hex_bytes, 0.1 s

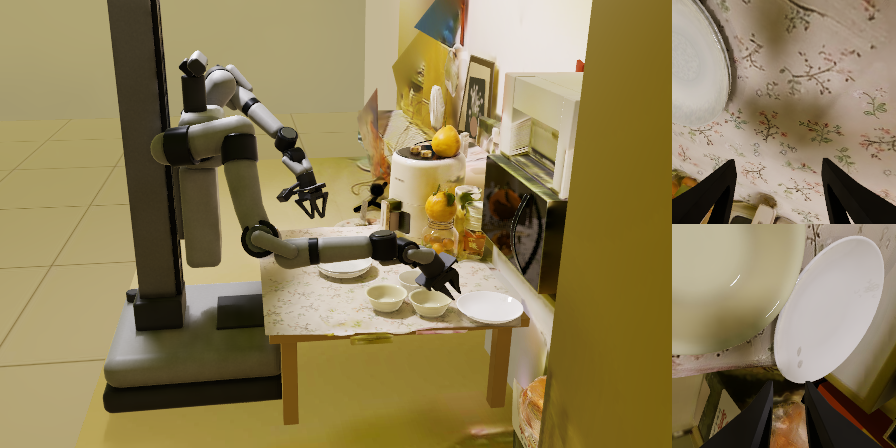R 292 744 1537, 59 79 17, 70 -60 39, 20. L -60 700 2001, 28 94 -19, -58 32 75, 53. Camera 825, 0 34 94, 100 0 0

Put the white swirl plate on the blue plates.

7FF800807800800800C3D800800800800800800670
